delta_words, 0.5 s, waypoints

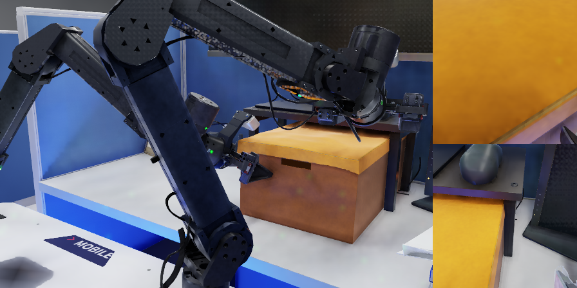R 274 121 717, 47 31 83, 87 0 -50, 87. L 84 251 835, 84 42 35, 38 1 -92, 88. Camera 357, 0 23 97, 100 0 0

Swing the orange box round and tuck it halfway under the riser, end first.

R right 0 tipaway 0 open 1 L left 33 up 9 near 10 tipaway 0
